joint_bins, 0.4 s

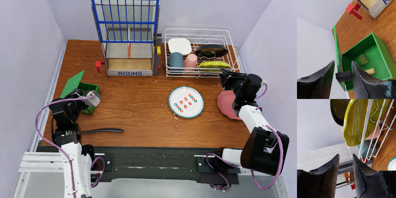R joints -14 74 37 19 -15 86, 404 -326 199, 96 1 -29, -29 0 -96, 24. L joints 19 29 25 -10 27 58, 266 347 199, 97 -14 -21, -25 -60 -76, 30. Camera -168 68 934, 49 -3 -87, 1 -100 5

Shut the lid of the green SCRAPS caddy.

128 128 128 128 128 128 71 65 136 103 130 70 179 88
